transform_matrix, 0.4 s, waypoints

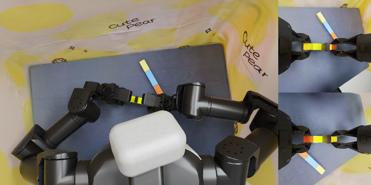R 218 -41 43, 10 41 -91, 97 -24 0, 27. L 248 77 42, -11 -41 -91, -97 25 1, 27. Camera 172 6 1255, 8 0 -100, -5 -100 0
right matrix: 0.220 0.971 0.098 0.218 0.878 -0.241 0.414 -0.041 0.425 -0.004 -0.905 0.043; gripper: 0.027
left matrix: -0.221 -0.969 -0.111 0.248 -0.878 0.248 -0.409 0.077 0.424 0.007 -0.906 0.042; gripper: 0.027

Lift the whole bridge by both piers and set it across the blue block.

right matrix: 0.074 0.997 0.035 0.256 0.902 -0.082 0.424 -0.060 0.425 0.001 -0.905 0.047; gripper: 0.022
left matrix: -0.076 -0.996 -0.040 0.264 -0.902 0.086 -0.422 0.060 0.424 0.004 -0.906 0.047; gripper: 0.022
